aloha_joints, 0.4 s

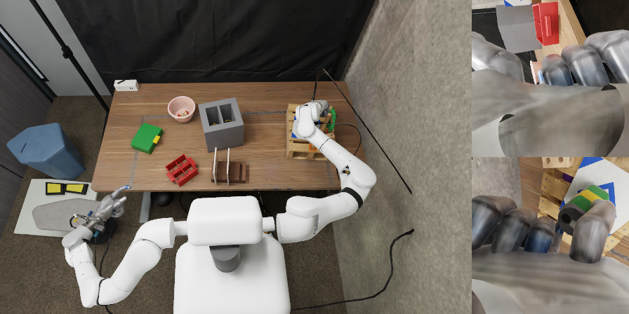R joints -6 -68 -58 -109 -49 -46 68, 593 -434 207, -17 -20 -96, -73 68 -1, 45, tips -50 -143 220, -54 -209 221, -19 -163 137, 1 -167 131, 22 -172 125. L joints 98 37 -33 -75 -46 -11 -62, 272 461 130, 23 -97 7, 75 13 -65, 90, tips -54 116 214, -57 224 215, -11 152 136, 10 155 132, 31 158 127. Camera -188 -30 1350, 46 -1 -89, -4 -100 -1
[1.713, 0.640, -0.574, -1.313, -0.803, -0.193, -1.075, 0.92, -0.054, 0.116, 0.214, -0.057, 0.224, 0.215, -0.011, 0.152, 0.136, 0.010, 0.155, 0.132, 0.031, 0.158, 0.127, -0.105, -1.185, -1.011, -1.908, -0.862, -0.795, 1.189, 0.47, -0.050, -0.143, 0.220, -0.054, -0.209, 0.221, -0.019, -0.163, 0.137, 0.001, -0.167, 0.131, 0.022, -0.172, 0.125]

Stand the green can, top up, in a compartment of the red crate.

[1.713, 0.640, -0.574, -1.313, -0.803, -0.193, -1.075, 0.95, -0.054, 0.116, 0.214, -0.057, 0.224, 0.215, -0.011, 0.152, 0.136, 0.010, 0.155, 0.132, 0.031, 0.158, 0.127, -0.102, -1.190, -1.007, -1.915, -0.862, -0.791, 1.186, 0.00, -0.050, -0.143, 0.220, -0.054, -0.209, 0.221, -0.019, -0.163, 0.137, 0.001, -0.167, 0.131, 0.022, -0.172, 0.125]
